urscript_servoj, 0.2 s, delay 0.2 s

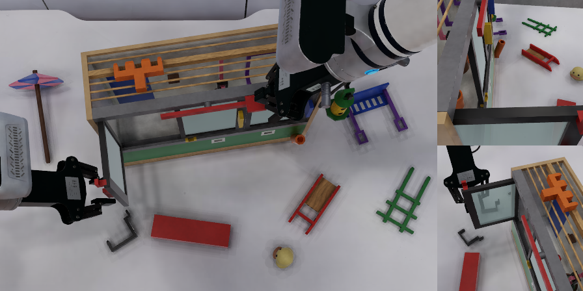R joints 82 61 25 70 -47 58 -54, 398 -54 295, 5 51 -86, 100 -8 0, 0. L joints -35 -57 -28 -84 35 -40 99, 307 173 163, 11 -65 -75, -99 -15 -1, 24. Camera 156 4 868, 30 0 -96, -1 -100 0
servoj([1.4276, 1.0621, 0.4312, 1.2253, -0.8120, 1.0140, -0.9473]) # right
rq_move(255) # right
servoj([-0.6131, -0.9996, -0.4960, -1.4596, 0.6158, -0.6938, 1.7309]) # left
rq_move(144) # left

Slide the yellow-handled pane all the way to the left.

servoj([1.2914, 0.8582, 0.3068, 1.7121, -0.9356, 0.5132, -0.5973]) # right
rq_move(189) # right
servoj([-0.5789, -0.9700, -0.5237, -1.4371, 0.5840, -0.7634, 1.7753]) # left
rq_move(135) # left
